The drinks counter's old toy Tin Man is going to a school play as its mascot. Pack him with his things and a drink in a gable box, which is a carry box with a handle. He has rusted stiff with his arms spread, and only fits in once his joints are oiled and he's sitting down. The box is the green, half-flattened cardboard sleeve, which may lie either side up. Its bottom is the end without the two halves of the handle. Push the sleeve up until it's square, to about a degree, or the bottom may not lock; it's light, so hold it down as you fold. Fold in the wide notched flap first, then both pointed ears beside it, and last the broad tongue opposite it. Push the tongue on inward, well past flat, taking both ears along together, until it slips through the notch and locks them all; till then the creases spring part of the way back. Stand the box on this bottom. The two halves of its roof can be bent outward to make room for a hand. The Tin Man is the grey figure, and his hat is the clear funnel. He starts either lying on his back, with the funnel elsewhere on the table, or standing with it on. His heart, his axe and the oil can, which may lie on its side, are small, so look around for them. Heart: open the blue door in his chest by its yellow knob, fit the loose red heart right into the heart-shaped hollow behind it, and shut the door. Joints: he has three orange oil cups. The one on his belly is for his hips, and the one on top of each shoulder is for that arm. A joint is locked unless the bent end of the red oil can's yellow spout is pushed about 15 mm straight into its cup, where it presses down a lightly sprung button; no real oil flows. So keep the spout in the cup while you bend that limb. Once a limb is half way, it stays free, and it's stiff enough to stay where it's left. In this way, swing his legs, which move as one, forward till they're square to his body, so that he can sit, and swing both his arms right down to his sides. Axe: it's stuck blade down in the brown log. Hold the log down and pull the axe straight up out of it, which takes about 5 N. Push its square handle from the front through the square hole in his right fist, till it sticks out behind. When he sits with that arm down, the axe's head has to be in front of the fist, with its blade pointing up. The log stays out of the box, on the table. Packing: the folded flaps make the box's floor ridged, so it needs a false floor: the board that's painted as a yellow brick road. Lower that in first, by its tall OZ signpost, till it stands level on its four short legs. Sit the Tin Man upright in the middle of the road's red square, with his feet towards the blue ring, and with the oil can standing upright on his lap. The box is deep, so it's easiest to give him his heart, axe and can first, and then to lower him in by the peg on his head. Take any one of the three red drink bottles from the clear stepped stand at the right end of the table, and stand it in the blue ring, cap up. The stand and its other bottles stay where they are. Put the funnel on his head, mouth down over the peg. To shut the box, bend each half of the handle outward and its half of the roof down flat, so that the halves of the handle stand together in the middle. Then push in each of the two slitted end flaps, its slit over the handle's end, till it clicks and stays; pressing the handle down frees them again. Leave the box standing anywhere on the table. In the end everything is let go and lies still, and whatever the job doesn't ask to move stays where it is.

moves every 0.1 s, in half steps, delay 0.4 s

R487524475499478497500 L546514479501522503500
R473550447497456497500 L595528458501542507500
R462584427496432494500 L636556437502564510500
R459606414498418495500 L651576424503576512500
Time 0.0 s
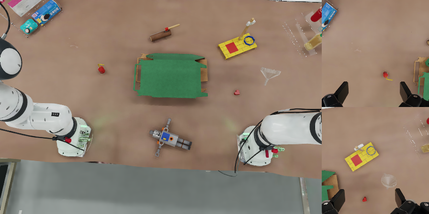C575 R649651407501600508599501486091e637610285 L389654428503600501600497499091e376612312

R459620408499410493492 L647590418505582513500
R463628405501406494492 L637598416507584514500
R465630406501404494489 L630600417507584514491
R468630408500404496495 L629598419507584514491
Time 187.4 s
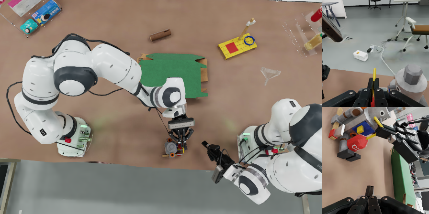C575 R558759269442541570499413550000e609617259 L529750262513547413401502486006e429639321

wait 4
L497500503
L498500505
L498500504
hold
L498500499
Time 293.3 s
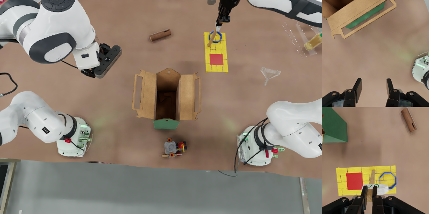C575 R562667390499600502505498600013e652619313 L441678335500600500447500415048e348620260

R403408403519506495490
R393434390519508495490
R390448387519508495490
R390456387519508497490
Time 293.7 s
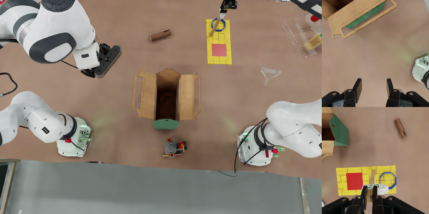C575 R556645384498599510503490599013e645616308 L441678335500600500447500415048e348620260

R391456389518510499490
R392460387518510499490
R392460387520510500490
R394468382520510500490
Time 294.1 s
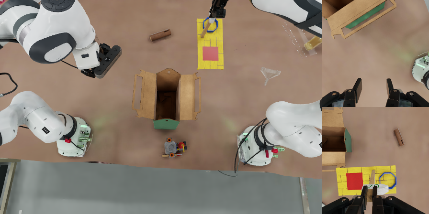C575 R540636366500598520503480598013e636613301 L441678335500600500447500415048e348620260

R396476378522510501490
R401490372522510501490
R406500370520508500490
R412512368519508502490
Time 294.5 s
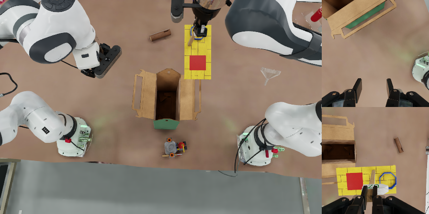C575 R525631348501596528503472596013e626612292 L441678335500600500447500415048e348620260

R413520368519508502490
R417540376516510503490
R418556383512508503490
R438544427507508503490
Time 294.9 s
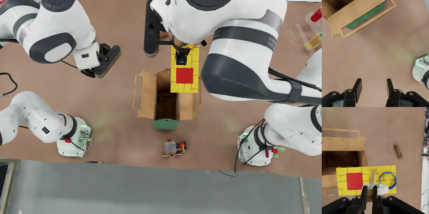C575 R510631327501593538503462593013e617612282 L441678335500600500447500415048e348620260

R455524467504508506490
R469504497500506509490
R477494507498506510490
R480492511498504510490
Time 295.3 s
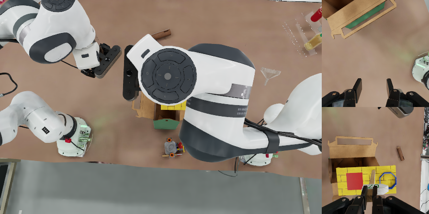C575 R501638307504590544503456590013e610614273 L441678335500600500447500415048e348620260

R481496509498504510490
R480498506499504508490
R481500505499504508490
R481500505499504508490
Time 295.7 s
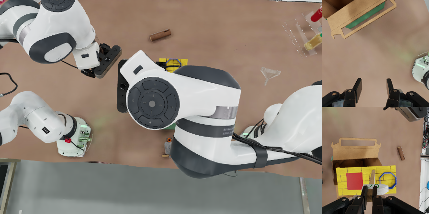C575 R500639306505589545504455589013e608615271 L441678335500600500447500415048e348620260

R481500505499504508490
R481500505499504508490
R481500505499504508490
R482500505499502508490
R485500504
R490500502e496502489
R494502499
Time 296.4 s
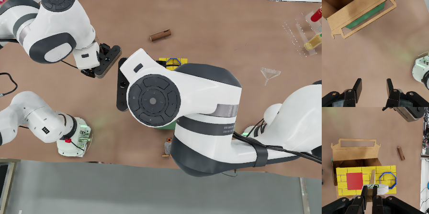C575 R499639306504589544505455589013e608615271 L441678335500600500447500415048e348620260

R496500500
R495502498
R495502498
R496502498
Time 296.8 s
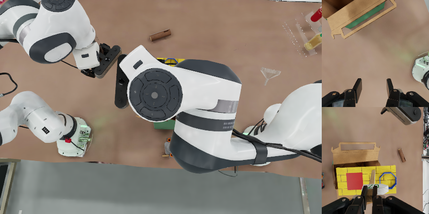C575 R498639307502590544508456590013e608615271 L441678335500600500447500415048e348620260

hold
hold
hold
hold
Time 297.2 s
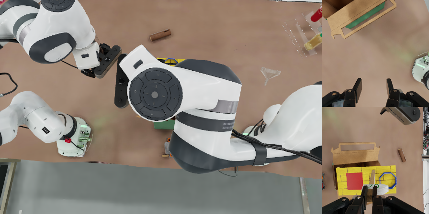C575 R498639307502590544508456590013e608615270 L441678335500600500447500415048e348620260

hold
hold
hold
hold
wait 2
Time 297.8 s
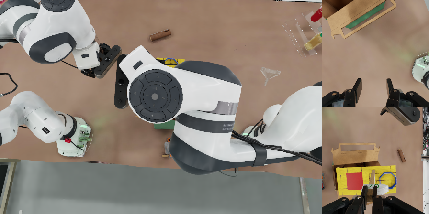C575 R497639307502590544508456589013e608615270 L441678335500600500447500415048e348620260

hold
hold
hold
R500514496503500499490
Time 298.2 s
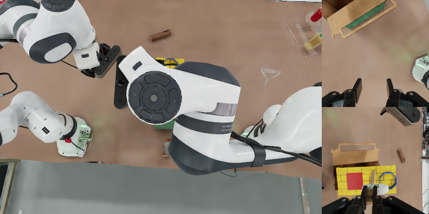C575 R497639307502590545507455589013e607615269 L441678335500600500447500415048e348620260

R501528492
R503538488505500498490
R507542488507502499490
R508548491508502501490
R508554492505502502490
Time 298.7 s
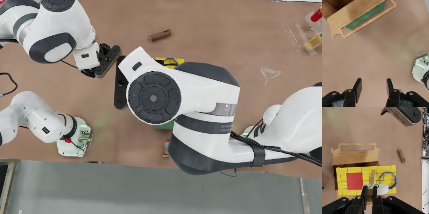C575 R497640306502589545506455589013e608615269 L441678335500600500447500415048e348620260

R508560492
R510562493502502505490
R510558491
R509554489
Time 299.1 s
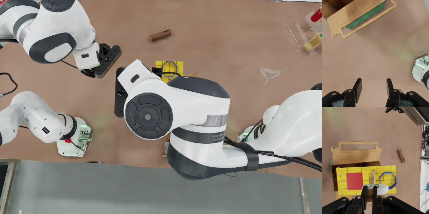C575 R496647305503587548505452587013e609615270 L441678335500600500447500415048e348620260

R508536486
R507530488
R507526488
R507524490
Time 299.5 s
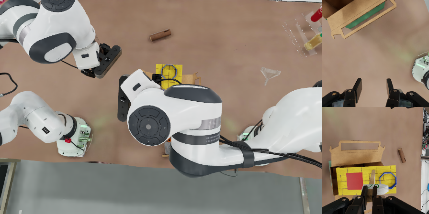C575 R497656305504587549505451587013e612613272 L441678335500600500447500415048e348620260

R507518490
R506516492
R506514492
R505514493
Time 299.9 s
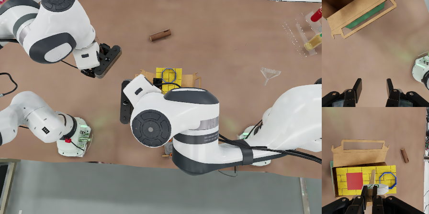C575 R497661304503587549505451587013e613613274 L441678335500600500447500415048e348620260

R505514493
R505510493
R503506493
R504500491
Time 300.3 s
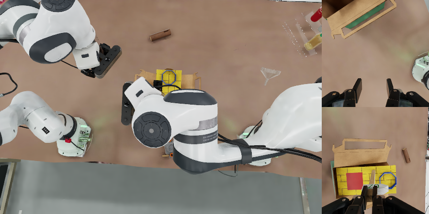C575 R497664304503587548505452587013e614613275 L441678335500600500447500415048e348620260

R504496491
R504494491
R505494493
R505494493
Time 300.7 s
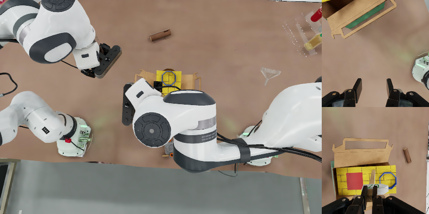C575 R497666304503588548505452587013e614613275 L441678335500600500447500415048e348620260

R505496493
R504498495
R503498497
R503498497
R503498497
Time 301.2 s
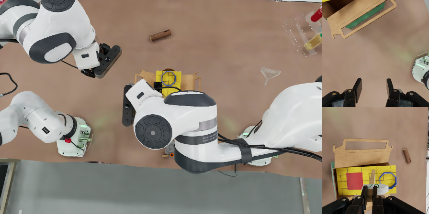C575 R497666303503587549506451587013e615612276 L441678335500600500447500415048e348620260

hold
hold
hold
hold
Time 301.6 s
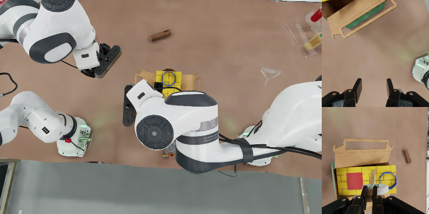C575 R497666303502587549506451587013e615612276 L441678335500600500447500415048e348620260

hold
hold
hold
hold
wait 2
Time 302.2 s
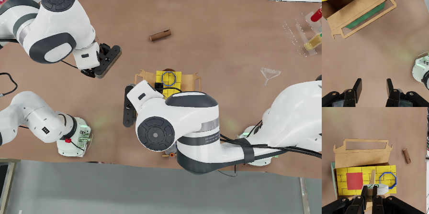C575 R497666303502587549507451587013e615612277 L441678335500600500447500415048e348620260

hold
R502528501
R501554503501502498490
R499578502
R497590503
R496594505501500498490
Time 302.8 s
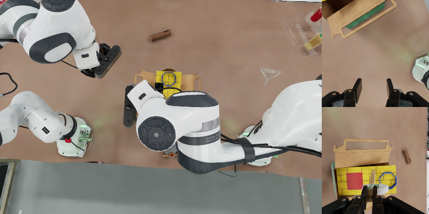C575 R498666303502587549507451587013e616612277 L441678335500600500447500415048e348620260

R496594509
R495578526491500500490
R495564541482500501490
R496552553473502501490
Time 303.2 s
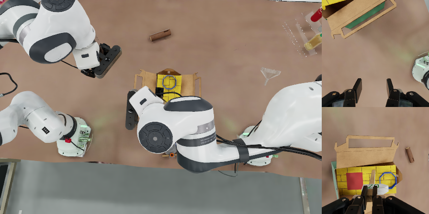C575 R498678302503587549507451587013e616612277 L441678335500600500447500415048e348620260

R498546556467500501490
R498546556464498502490
R498548556464498502490
R498550554462498501490
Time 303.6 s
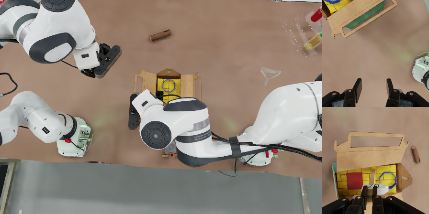C575 R498689305503589545507455589013e616612278 L441678335500600500447500415048e348620260

R496552555464498502490
R492556558466498503490
R491560561468498503490
R488564562469498502490
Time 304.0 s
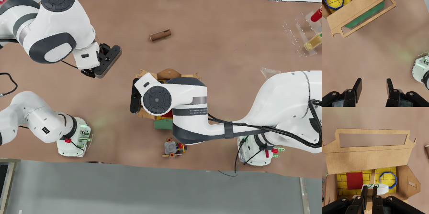C575 R499695313503596528508471595013e616612281 L441678335500600500447500415048e348620260

R487566564471498502490e418530447
R482574551481498503490
R479580539495498502490
R476582525
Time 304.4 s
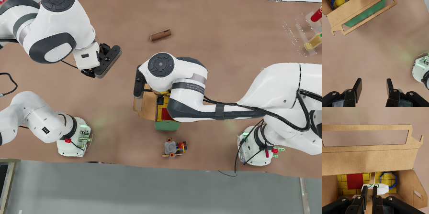C575 R501703320502600509508491599013e613613280 L441678335500600500447500415048e348620260

R478576515
R481566514
R484544517
R485534520
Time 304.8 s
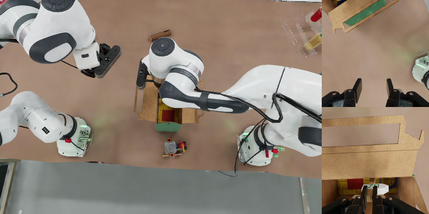C575 R501714325502600499508501600013e606616276 L441678335500600500447500415048e348620260

R485528520
R485520520
R486522518
R484524517
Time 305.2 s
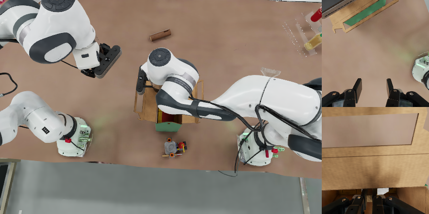C575 R501722324503600501507499600013e601618272 L441678335500600500447500415048e348620260

R484524517
R486526518
R486526518
R486526518
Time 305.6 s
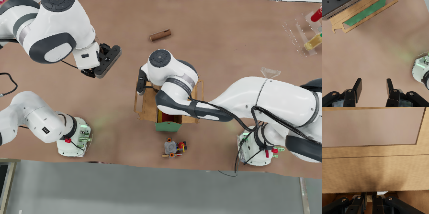C575 R501724325503600501507499600013e600618272 L441678335500600500447500415048e348620260

R486522518
R486518516
R486516516
R486516516
